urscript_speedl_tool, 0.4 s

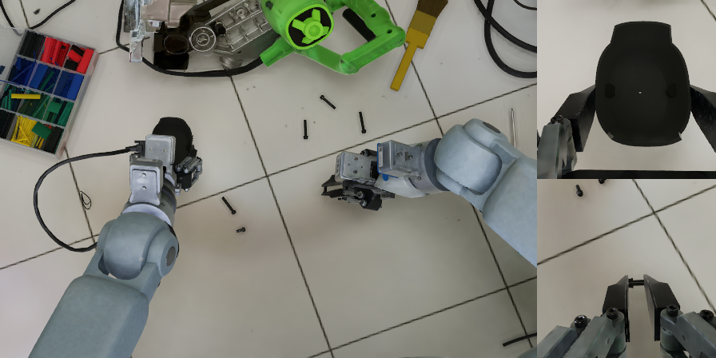R 94 1279 278, -60 80 3, 6 1 100, 14. L -159 1278 350, 4 74 67, 100 0 -6, 67. Camera 1330, 0 97 23, 100 0 0

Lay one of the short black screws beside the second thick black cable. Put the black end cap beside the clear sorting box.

speedl(in_tool([-0.085, 0.086, -0.056, -0.06, -0.16, 0.11]), a=5) # right
rq_move(255) # right
speedl(in_tool([-0.018, -0.031, -0.012, 0.00, 0.00, 0.00]), a=5) # left
rq_move(114) # left
